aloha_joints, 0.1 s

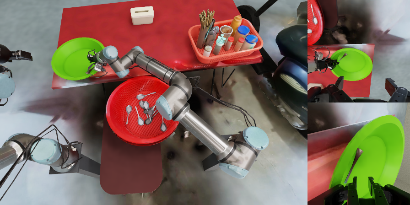R joints 135 -12 19 -142 -83 63, 628 373 82, 40 58 -71, 9 74 66, 28. L joints 73 -127 111 -103 -82 -16, 370 566 433, 51 1 -86, -2 100 0, 88. Camera -215 -16 1072, 45 -1 -89, -6 -100 -2
[1.273, -2.221, 1.940, -1.801, -1.424, -0.273, 1.00, 2.360, -0.204, 0.331, -2.477, -1.448, 1.099, 0.32]

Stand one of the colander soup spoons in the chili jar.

[1.273, -2.221, 1.940, -1.801, -1.424, -0.273, 1.00, 2.358, -0.249, 0.400, -2.497, -1.447, 1.098, 0.32]
